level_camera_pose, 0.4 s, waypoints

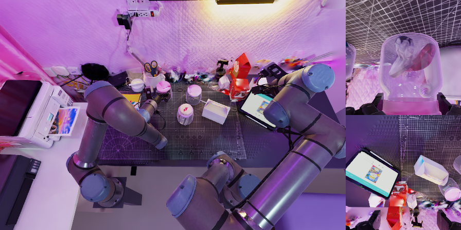R 389 654 467, 2 87 48, -100 1 3, 87. L -89 961 720, 34 33 88, -93 0 36, 82. Camera 1090, -2 88 48, 100 2 0
R597664367502587548400501503087 L478740430534533588407500536082

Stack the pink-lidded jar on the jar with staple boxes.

L478715430534533588407500536074
